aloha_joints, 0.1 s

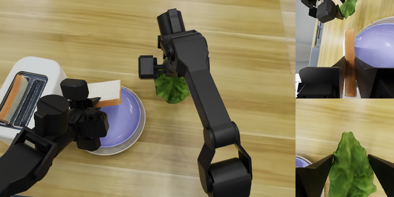R joints 21 131 129 -67 4 12, 496 -75 92, 36 7 -93, 14 -99 -1, 71. L joints -21 72 43 -2 0 69, 361 110 125, 80 -31 -51, -57 -16 -80, 11. Camera 88 -53 728, 44 5 -89, 11 -99 0
[-0.373, 1.251, 0.751, -0.036, -0.008, 1.200, 0.13, 0.360, 2.281, 2.260, -1.174, 0.064, 0.205, 0.83]

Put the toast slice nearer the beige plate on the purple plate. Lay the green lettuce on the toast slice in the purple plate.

[-0.371, 1.255, 0.740, -0.019, -0.007, 1.208, 0.12, 0.360, 2.281, 2.260, -1.174, 0.064, 0.206, 0.81]
